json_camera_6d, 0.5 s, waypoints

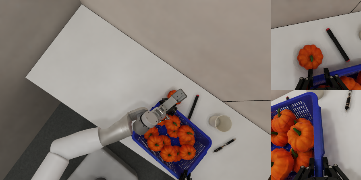R 256 412 891, 31 -69 65, 71 63 32, 17. L 182 64 880, 55 -23 80, 64 74 -22, 23. Camera 1012, 0 -8 -100
{"right": {"position": [0.256, 0.412, 0.891], "rotation": [0.633, -0.361, -0.685, 0.708, 0.628, 0.324], "gripper": 0.017}, "left": {"position": [0.182, 0.064, 0.880], "rotation": [0.539, -0.634, -0.555, 0.637, 0.738, -0.223], "gripper": 0.023}}

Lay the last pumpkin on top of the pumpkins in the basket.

{"right": {"position": [0.256, 0.412, 0.891], "rotation": [0.633, -0.363, -0.684, 0.709, 0.626, 0.324], "gripper": 0.000}, "left": {"position": [0.187, 0.051, 0.897], "rotation": [0.526, -0.650, -0.548, 0.653, 0.722, -0.230], "gripper": 0.024}}
